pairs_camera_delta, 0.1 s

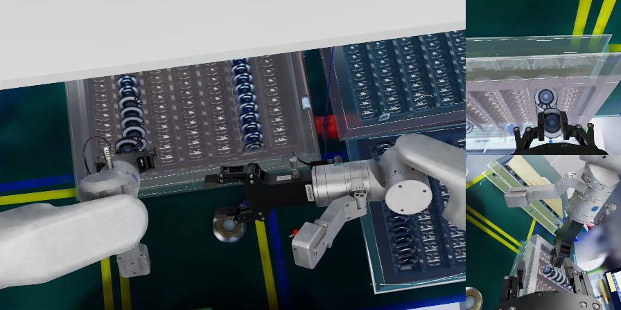R -17 60 835, -97 12 22, -23 -79 -56, 53. L -167 1 927, -8 -26 96, -99 17 -4, 22. Camera 1021, 0 -22 -98

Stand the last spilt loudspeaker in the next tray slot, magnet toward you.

R: position x=+0 y=+0 z=+0 grip=-1 | L: position x=+3 y=-5 z=+2 rotation rx=+0.9 ry=-0.2 rz=+0.1 grip=-11
